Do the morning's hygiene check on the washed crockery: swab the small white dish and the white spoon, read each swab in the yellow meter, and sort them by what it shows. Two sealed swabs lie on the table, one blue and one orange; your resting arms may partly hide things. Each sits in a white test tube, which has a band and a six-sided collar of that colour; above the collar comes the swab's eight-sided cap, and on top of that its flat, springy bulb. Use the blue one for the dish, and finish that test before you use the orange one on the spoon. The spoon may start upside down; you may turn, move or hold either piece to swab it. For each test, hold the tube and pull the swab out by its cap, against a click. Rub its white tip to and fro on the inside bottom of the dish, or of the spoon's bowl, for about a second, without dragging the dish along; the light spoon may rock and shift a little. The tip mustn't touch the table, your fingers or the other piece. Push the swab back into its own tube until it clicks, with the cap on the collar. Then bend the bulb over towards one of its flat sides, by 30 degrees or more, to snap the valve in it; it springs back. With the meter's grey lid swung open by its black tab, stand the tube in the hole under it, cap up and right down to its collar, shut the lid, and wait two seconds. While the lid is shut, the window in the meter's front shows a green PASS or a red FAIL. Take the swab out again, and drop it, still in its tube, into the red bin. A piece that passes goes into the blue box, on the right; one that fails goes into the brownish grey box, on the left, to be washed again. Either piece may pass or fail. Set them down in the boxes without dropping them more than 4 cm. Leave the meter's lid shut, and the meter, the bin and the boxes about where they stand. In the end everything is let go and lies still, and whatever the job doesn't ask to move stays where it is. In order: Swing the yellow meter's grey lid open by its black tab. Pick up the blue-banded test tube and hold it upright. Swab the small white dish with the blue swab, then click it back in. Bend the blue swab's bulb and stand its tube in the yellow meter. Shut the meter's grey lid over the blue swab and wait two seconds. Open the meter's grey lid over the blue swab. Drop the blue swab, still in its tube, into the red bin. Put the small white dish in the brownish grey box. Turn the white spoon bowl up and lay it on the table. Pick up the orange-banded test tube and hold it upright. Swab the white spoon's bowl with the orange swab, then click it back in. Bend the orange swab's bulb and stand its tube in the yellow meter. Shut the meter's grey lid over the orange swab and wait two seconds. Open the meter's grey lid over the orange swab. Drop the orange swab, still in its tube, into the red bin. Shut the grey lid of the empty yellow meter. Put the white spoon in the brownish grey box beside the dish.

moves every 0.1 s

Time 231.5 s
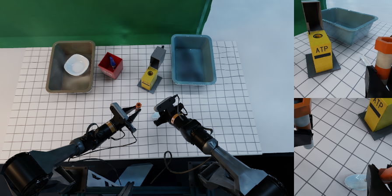C571 R514696301459571557582501558015 L490688297574525562564501423016

R502524499 L498507499
R502520499 L498507499
R501515500 L498507499
R501513500 L498507498
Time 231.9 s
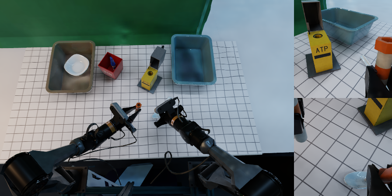C571 R515700301459571558582501557015 L490688297574525562564501423016

R498510497499498499490 L498507498
R496508495499497499490 L498507498
R495507494499497499490 L498507498
R496506494498497498490 L498507498
